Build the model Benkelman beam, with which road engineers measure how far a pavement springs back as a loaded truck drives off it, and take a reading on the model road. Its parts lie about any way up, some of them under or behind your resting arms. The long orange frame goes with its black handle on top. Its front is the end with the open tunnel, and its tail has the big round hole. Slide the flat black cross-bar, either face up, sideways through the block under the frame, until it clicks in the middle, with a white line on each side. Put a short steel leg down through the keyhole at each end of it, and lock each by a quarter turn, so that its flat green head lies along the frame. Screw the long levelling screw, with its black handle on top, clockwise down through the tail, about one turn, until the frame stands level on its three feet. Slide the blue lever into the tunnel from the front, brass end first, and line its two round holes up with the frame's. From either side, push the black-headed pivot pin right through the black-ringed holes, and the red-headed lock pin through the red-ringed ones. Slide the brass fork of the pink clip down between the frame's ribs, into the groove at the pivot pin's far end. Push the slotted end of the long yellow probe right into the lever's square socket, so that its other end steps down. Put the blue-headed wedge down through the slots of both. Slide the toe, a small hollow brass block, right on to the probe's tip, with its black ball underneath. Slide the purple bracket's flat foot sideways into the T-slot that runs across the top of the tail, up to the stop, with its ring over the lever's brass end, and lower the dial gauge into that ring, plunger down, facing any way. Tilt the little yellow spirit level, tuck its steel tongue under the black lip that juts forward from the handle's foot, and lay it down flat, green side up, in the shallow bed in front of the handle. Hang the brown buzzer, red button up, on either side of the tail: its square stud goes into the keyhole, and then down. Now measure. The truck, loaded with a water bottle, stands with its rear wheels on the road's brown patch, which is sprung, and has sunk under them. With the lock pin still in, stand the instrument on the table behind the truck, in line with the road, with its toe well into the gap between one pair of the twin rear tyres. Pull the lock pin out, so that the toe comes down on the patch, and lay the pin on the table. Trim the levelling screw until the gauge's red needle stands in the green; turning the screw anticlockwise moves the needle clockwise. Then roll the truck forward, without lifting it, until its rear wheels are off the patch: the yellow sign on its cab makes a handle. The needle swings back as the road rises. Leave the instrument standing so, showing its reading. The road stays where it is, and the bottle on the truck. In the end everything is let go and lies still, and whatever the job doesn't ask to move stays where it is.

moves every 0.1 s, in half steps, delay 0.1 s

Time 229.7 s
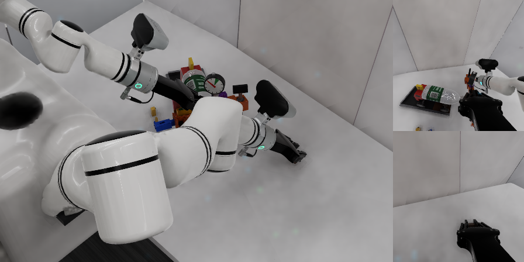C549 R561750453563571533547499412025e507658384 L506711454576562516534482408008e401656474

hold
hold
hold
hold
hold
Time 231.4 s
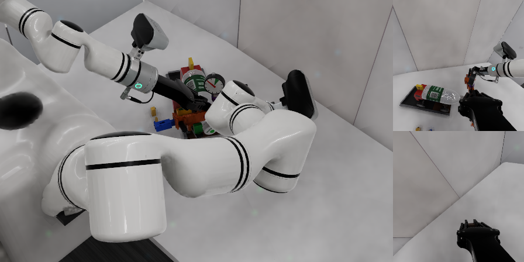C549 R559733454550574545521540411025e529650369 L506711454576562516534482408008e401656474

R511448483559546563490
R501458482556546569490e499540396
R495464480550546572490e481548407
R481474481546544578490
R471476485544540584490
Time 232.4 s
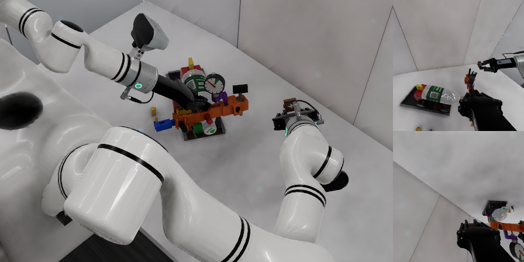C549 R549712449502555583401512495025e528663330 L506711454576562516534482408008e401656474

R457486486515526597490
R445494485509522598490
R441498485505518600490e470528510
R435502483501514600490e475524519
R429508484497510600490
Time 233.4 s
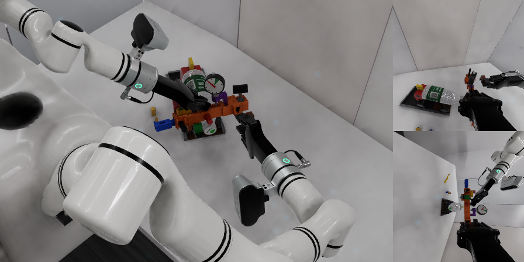C549 R522713444463520591490402518025e518672337 L506711454576562516534482408008e401656474

R489500521
R499502510
hold
hold
hold
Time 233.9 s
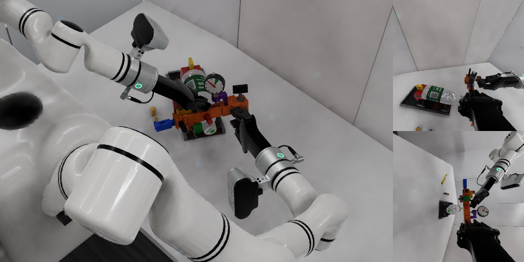C549 R520713448462519591493402517025e518673340 L506711454576562516534482408008e401656474

hold
R500500500
hold
R498500500500498500490
hold
R494498504
R494498508
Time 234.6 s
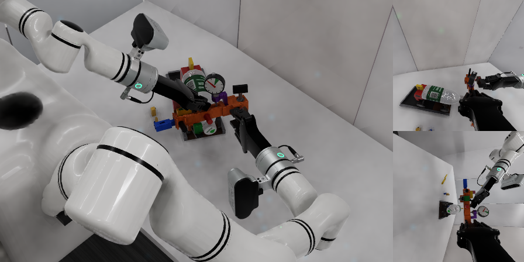C549 R520713448462519590493402518025e518672341 L506711454576562516534482408008e401656474

R495498510
R495500512
R495502512
R495502512
R494502508
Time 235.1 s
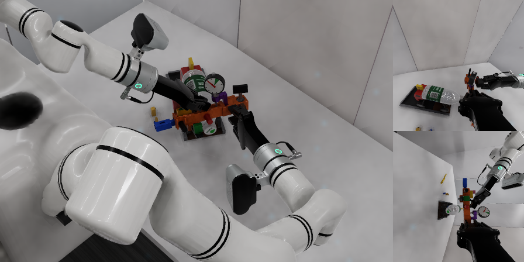C549 R519713450462519590493402517025e518672343 L506711454576562516534482408008e401656474

R496500506
R498502504
R498506502
R498508500
R498508498
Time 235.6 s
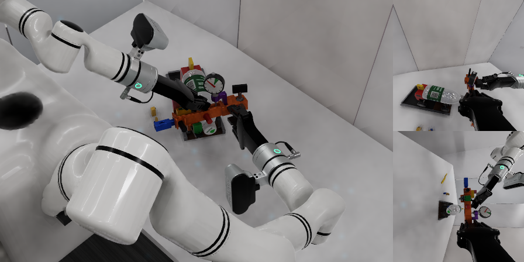C549 R519715451462519590493402517025e518672344 L506711454576563516535482408008e401656474

R498504500
R498502500
hold
hold
hold
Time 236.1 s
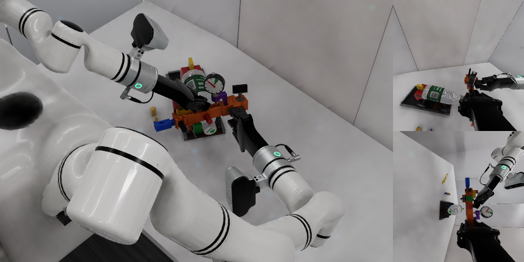C549 R519716451462519590493402517025e518672345 L506711454576563516535482408008e401656474

hold
R498500500500498498514
hold
R500500500500498500506
R502500498 L498502504
R506496494 L498502504e491518488
R507496488 Le489522485
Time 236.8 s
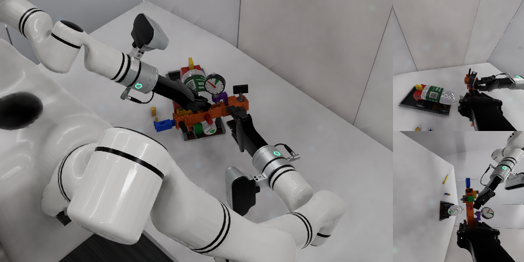C549 R518716451461519590492402517033e518672345 L506710454577562516534482408008e401656473

R515498471 L498504502
R520494459
R520498461
R515498471
R509490486506502494500 L502510494502504502492e491526480
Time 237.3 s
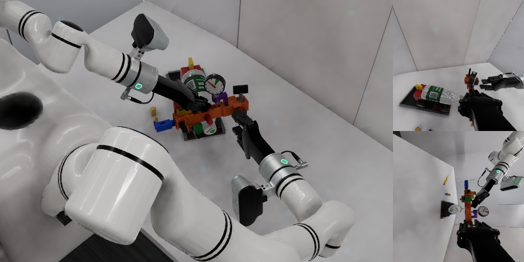C549 R521714444461519590492402517033e519672341 L506711454576562516534482408008e400659472

R506482494511502487500 L503520482504508502492e491532474
R506476498519502481500 L504532470504512502492
R502468500525500479500 L508534466508516502492
R500464498525500479500 L510536465508516502492e488544457
R500462498525500477500 L510538461506516502492
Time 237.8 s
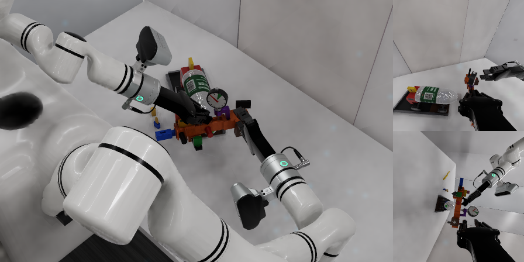C549 R522707443463511592476403502033e517673338 L508717449577563512525489404008e398664467

R500470498521500481500 L510546453504516502492
R500476500517500485500 L511550449510522501492e486550433
R500488500510500491500 L513556443506522502492e493544436
R500494500 L515560441506522502492
L512554455504516500492
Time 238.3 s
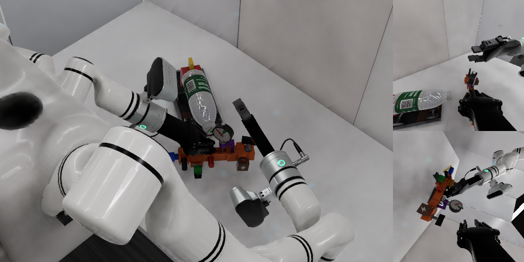C549 R522701443464502593463408488033e515674337 L510731438576564504506498400008e396675453

L507548472504510500492e498524456
L503534486
L503522490
L506512494
L502510498
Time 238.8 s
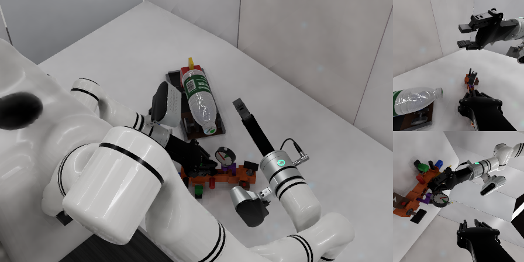C549 R522701443464502593463408488033e515674337 L511741433576565501500501400008e396679445

L502504498
L502502498e495508476
Le495508478
L502502494
L500502496
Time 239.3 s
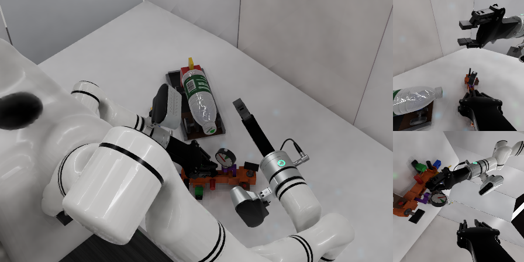C549 R522701443464502593463408488033e515674337 L511742433576564501500501400008e395681442

hold
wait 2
L500500498500500500514
hold
L498500498
L496500500500500500495
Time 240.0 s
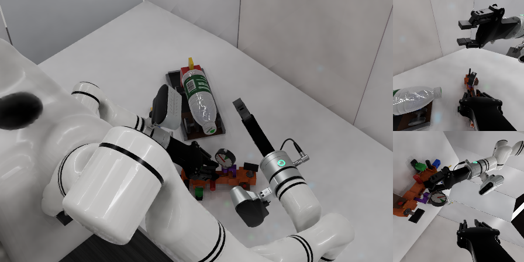C549 R522701443464502593463408488033e515674337 L511742433577564501500501400019e395681442

L494494500500502500493
L488492501500502500495e485504485
L476484501e473504477
L466478498
L472480499
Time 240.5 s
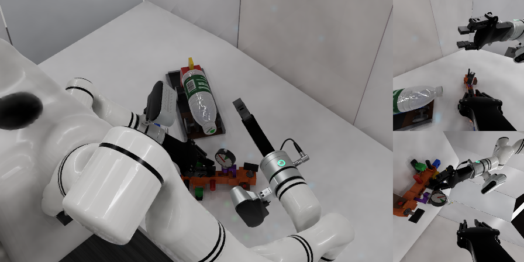C549 R522701443464502593463408488033e515674337 L508739433577564500499501400014e392681440

L476490503
R502500492 L481492511
R505500486 L481494519500502502500e484494507
R511502475502500496500 L474490537500504504500e477486527
R514504467502500492500 L466482548498504504500
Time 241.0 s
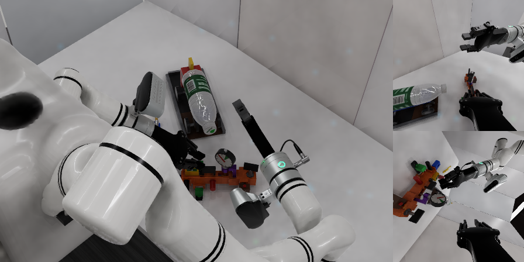C549 R522701441464501593462408487033e515674336 L503735435577564499498500400014e386679442

R512506469501498482500 L459480558502506504500
R511506473501496472500 L455482562504506504500
R505508480502494462500 L451482567502508504500
R501512484504494456500 L449480567502508504500
R497516490503490440500 L436488571504510504500e458410570
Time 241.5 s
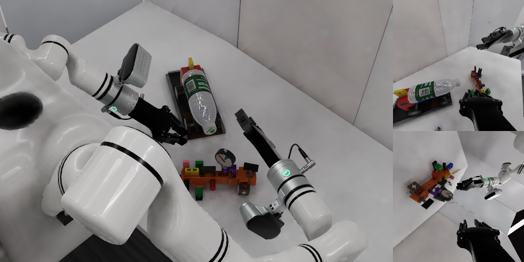C549 R524701436461507592442420482033e516673332 L493730449575566494492500400014e379666459

R496518494504488428500 L425496568502512504500
R496520496508488415500 L417508562498512506505
R498516494503494450500 L443506555502504504505
R500516494501492448500 L446502573508496506500e481446513
R500514496502494460500 L456502544502506502500
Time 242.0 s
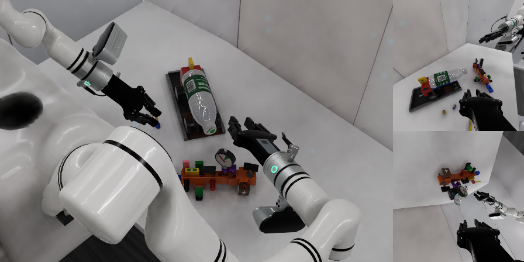C549 R521704435461525589411466471033e515672326 L477729462572568489482503402018e374642475

R500512496505488446500 L428526532492506504500
R496520494506480420500 L405538525488510503500
R494516496507472408500 L390560510488510507500
R494520494505468410500 L402564499492510504500
R494520496503460412500 L423556490494508502505
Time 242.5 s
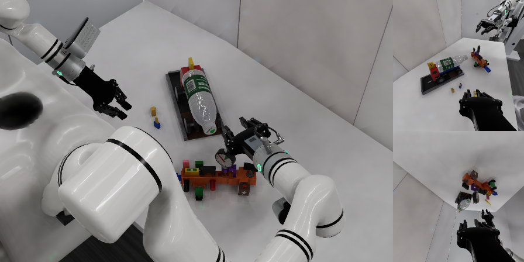C549 R519707435466540585413521456033e514672322 L459736471569570482472503404018e362650464

R494518496504454414500 L445542491496506502505
R496516498502450414500 L472524491
R496516498500450414500 L488512497
R496514498500446416495e527484523 L496504498
R496512498498444418495e526486529 L498502498
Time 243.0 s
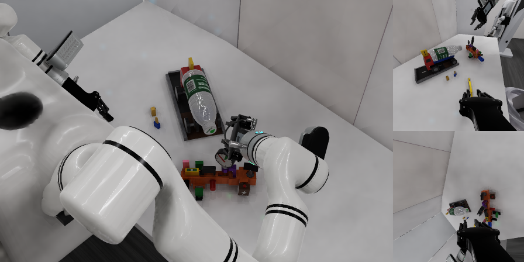C549 R516712434475564572486572431032e522666324 L447745470567571477467501406023e361655459

R490514499496438424500
R490512501496432428500
R496514498492430432500
R494512498489426435500
R496510500487424437500
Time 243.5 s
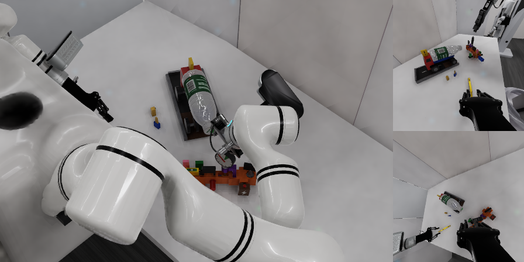C549 R513716434483581556569550448028e531659335 L447746470567571477467501406023e361655459

R496510502487424439500e522462581
R496510502485420443500e512466581
R488512501483420447500
R486510503484418455500
R488510503480414459500
